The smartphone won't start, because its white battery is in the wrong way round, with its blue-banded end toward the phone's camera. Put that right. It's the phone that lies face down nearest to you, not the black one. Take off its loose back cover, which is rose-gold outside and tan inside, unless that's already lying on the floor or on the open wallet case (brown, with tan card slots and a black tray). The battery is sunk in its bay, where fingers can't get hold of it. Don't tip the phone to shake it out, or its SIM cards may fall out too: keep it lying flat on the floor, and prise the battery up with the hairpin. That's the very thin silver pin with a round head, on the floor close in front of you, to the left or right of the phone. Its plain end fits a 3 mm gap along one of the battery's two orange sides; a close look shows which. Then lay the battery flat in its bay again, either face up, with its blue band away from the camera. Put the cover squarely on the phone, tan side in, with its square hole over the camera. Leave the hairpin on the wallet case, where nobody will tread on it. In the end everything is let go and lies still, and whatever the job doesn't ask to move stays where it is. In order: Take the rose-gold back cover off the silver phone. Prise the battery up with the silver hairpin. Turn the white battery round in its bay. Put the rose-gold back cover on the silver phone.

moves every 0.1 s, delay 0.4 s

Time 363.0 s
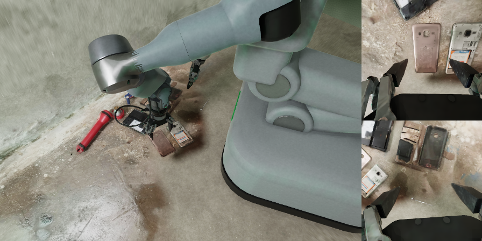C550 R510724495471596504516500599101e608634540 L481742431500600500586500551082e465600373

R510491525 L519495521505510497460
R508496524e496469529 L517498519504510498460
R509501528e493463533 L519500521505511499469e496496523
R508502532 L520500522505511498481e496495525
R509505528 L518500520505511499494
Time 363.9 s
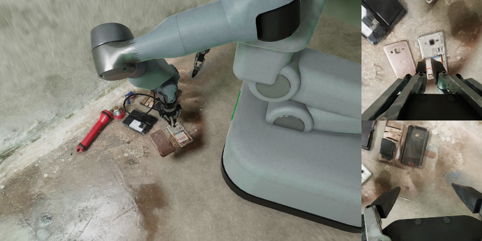C550 R517723512471596504515501599101e610616555 L493741446506599511595491529011e464599382

R500500498 L519502521505510499500
Re493496504 L519503519505510500500
Re492495505 L520504524507512500500
L520503521506510499500e506514505
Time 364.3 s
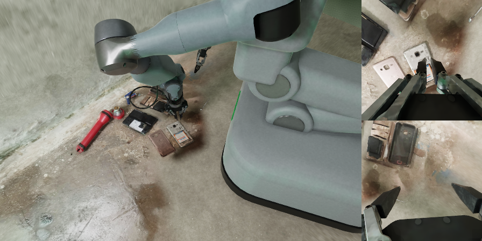C550 R519724522471596505516500599101e609608560 L501741455510598518598488513011e464600388

L517504519505509500500e507516501
L521504524506510500500
L520502522506509500500
Re493496504 L518503522506509501500e508515505
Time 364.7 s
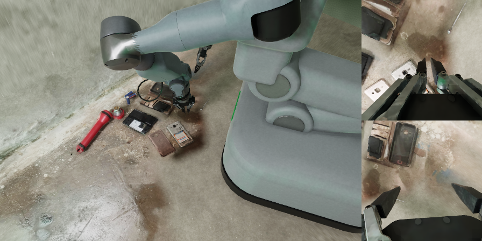C550 R519725521471596504515500599101e608607561 L510742464514596525599487495011e465603395

Re492495505 L520506523507511501500e510520504
L521504521506509500500
L518505521506508501500
L517506521507509502500e511518504
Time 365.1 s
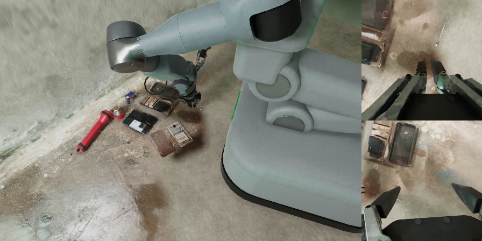C550 R519725521471596504516500599101e607606561 L517743473517594531597489481011e468607398

L518506518506509501500e512521499
L510505510503504500500
L506505510503503501500
Re493497503 L507506511503504501500
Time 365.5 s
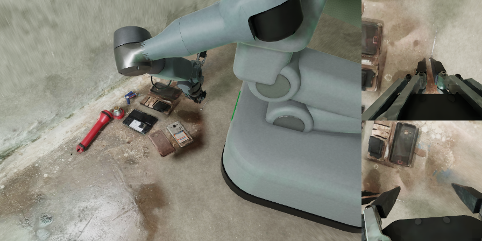C550 R519725521471596504515500599101e606605562 L525744482520591537594493466011e471613400

Re493496504 L509507509503505501500e510516495
L506506507503504501500e510518489
L505505505
L504504506502501500500
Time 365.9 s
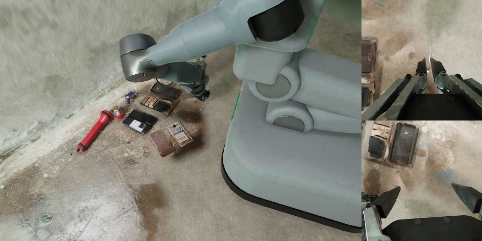C550 R519724521471596504516500599101e606605562 L529746487522589540591496458011e474618400

L503504506502503501500
L504505504501503501500e508512494
L504504504501502500500e509514490
L503502502
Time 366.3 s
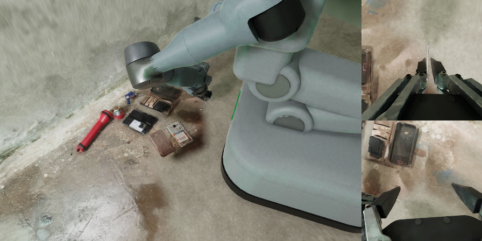C550 R519724521471596504515500599101e604604563 L532748490524587542589498454011e477623399

Re495498502
Re495498502
hold
hold
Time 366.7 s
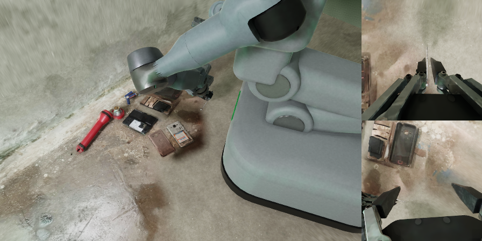C550 R519724521471596504515500599101e604604563 L534749491525587543587500450011e479626398

hold
L500504501
L500507502
L502508502
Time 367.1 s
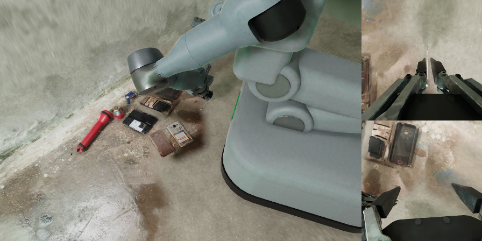C550 R519724521471596504516500599101e603603564 L534749492525586543587499451011e480627398

L502509502e510512494
L502507501e510513491
L501504500
L500502501
L500502500
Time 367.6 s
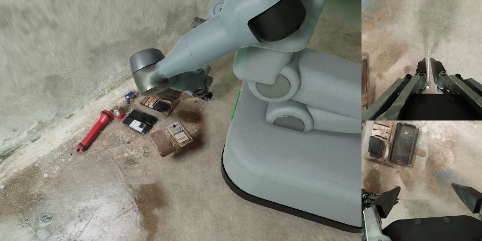C550 R519724521471596504515500599101e603603564 L534752492525587543587500450011e481628398

L500502501
Re494497502 L501502501e506507493
Re494497502 L501502500500500500489e506507493
L501502498500499500489
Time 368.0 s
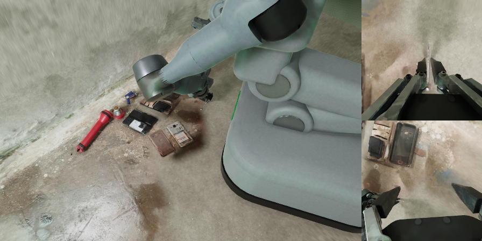C550 R519724521471596504515500599101e603603564 L534754492525587543587500451011e484631396

L499501498500500501495
L498501499
hold
hold
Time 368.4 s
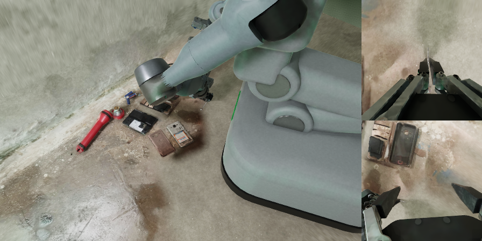C550 R519724521471596504516500599101e602602564 L535754493525586544587500451003e485633395

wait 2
L499497499
L499492499
L500489500
L502487502
L491483497500494497500e497498479
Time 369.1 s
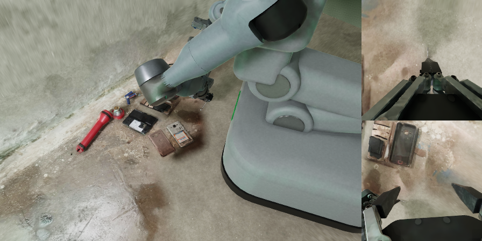C550 R519724521471596504515500599101e602602564 L534754492525586544587500451000e485633394

L479478491500488495500e495496466
L477479489500487495500
L478482489501489495500
L474485488501488494500
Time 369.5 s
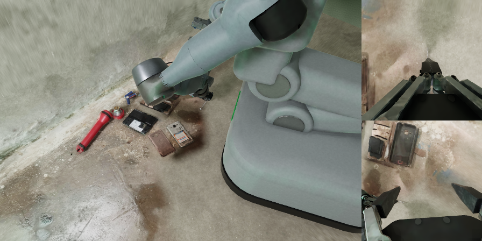C550 R519724521471596504515500599101e602602564 L533750491524587543587500452000e483632392

L471488486500488495500
L485491495496475487500
L497494502492462478500
Re495498502 L505497503491457475500
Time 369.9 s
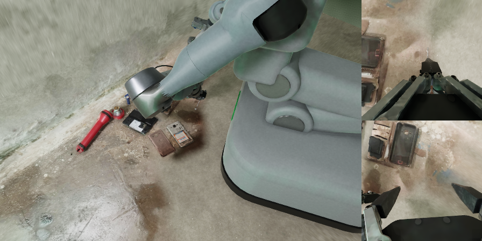C550 R519724521471596504515500599101e602602564 L523744486522586547594493467000e482630379

Re494497502 L502498503491456475500
L502498503491457475500e531521487
L501498503490457475500e528518491
R496499485497505502460 L498498502491460478500
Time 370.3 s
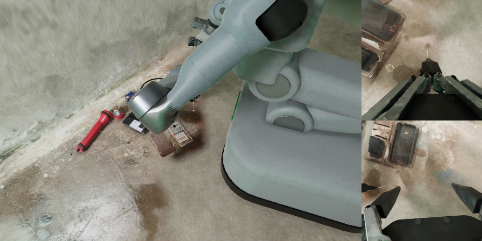C550 R519724521471596504516500599101e602602564 L517742483521585548595471510000e487633369

R492498470493509505460 L500498503492463479500
R493498467492507505460 L501498503494473484500
R495498470492507504460 L500497504494473485500
R492498467491509505464 L499498502493467482500
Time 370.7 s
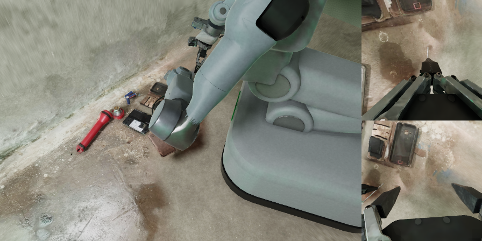C550 R519724521470595505517501599097e601602565 L517742483521585548556449566000e500642363

R494498468492507504477 L501498502494472484500
R495499469491507503491 L501498502494472484500
R492498466490509504500 L500497503493467482500
R493498469492507504500 L501498502494473485500e530512503
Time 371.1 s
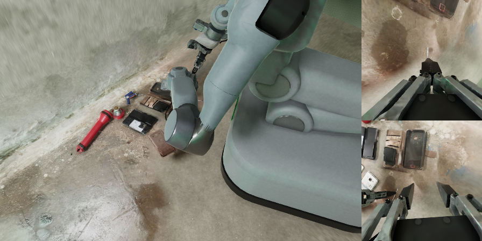C550 R516724509464593499528513595041e601606563 L517742483521585548507450586000e509647362

R495498471492506503500 L488495495498483490500e520505496
R494498471491507503500e507516488 L476492489500487493500
R493498471491507503500e508518487 L468493484500488496500
R496499481494505502500 L481494491500492497500
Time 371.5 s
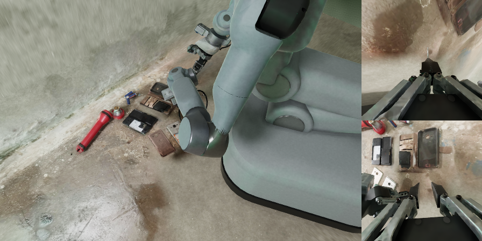C550 R513723499459591493537524590025e601611561 L517742483521585548464461585000e518651362

R497499485495504502500 L486494493500494497500
R496500485495503502500 L487493494500494497500
R497500485495503501500 L485494493500494498500
R497500489497503501500 L489494495501495498500
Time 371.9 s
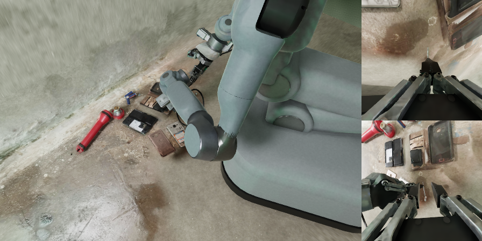C550 R511722487453587486545537582025e603617556 L509740479520584550442469575000e523651358

R497499490497502501500 L491495495500496498500
R498500491497502501500 L492496496500496499500
R498500493 L493496498501497499500
R498500492498501500500 L493496497501497499500
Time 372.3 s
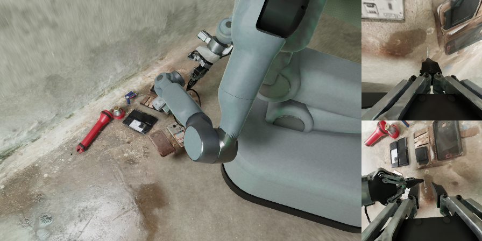C550 R509722482451586483548542577025e604620555 L504738476519583552436471571000e523651356

R498500492498502500500 L492496497500497499500
R498500494 L494497498500497499500
R500500497 L497497500e505502501
L499498500e505502501
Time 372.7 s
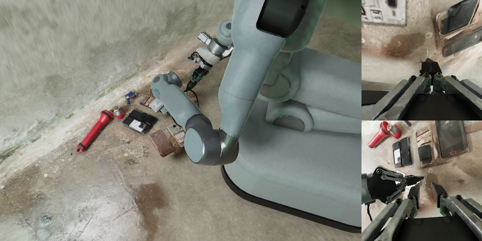C550 R509722479450585482549545575025e604622553 L502737475518583552433472568000e523650355

L501498502
L500498502
L500498502
hold
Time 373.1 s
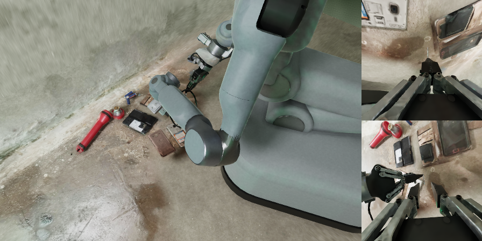C550 R508721477449584481550546573025e604623552 L500737473518583553430473566000e524650354

hold
hold
hold
R494508498499500501500
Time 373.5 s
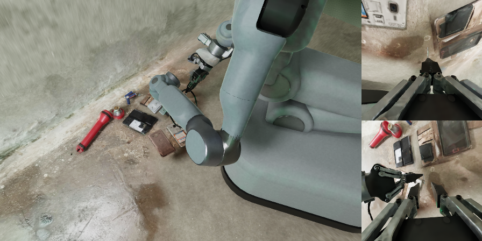C550 R508722477449584481550546573025e604623552 L500736474518583553430473566000e524650354

R490515496
R493513499
R495511499
R494511498
R494511497
R495509499
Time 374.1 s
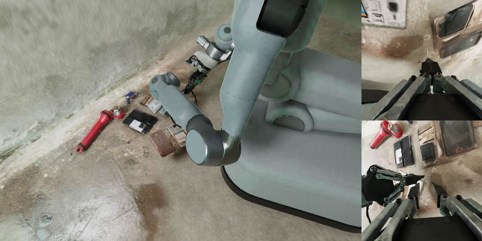C550 R506725476449584481550547572025e603626551 L500736474518583553430473566000e524650354

R497506499
R498505499500500500487
R497506498500500500487
R496507498500500500490
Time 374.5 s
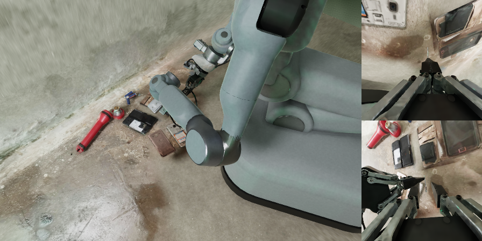C550 R504728475449584481550547572025e601628549 L500736474518583553430473566000e524650354

R496507498
R498505499
R500502499
hold
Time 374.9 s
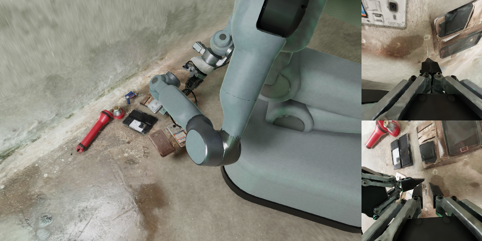C550 R502730475448584481550547572014e600630548 L500736474518583553430473566000e524650354

hold
hold
R500500499500499500488
R500500500500499500488
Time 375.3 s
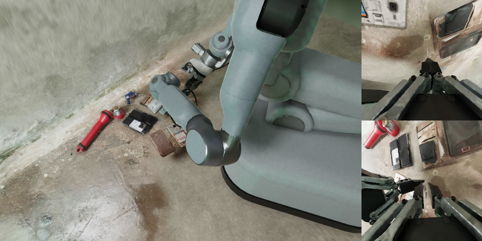C550 R502732474448584481551547572012e600631547 L500736474518583553430473566000e524650354

R500500500500500500494
hold
hold
hold
hold
